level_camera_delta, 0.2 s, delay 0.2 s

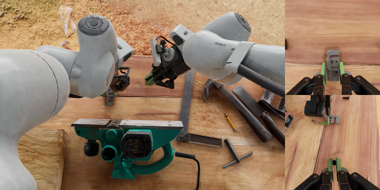R 27 836 426, -66 74 -10, -15 0 99, 10. L -103 846 387, 0 100 -1, 100 0 0, 29. Camera 865, 0 91 41, 100 0 0

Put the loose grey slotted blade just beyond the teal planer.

R498500507499502500490 L500500500500501500480
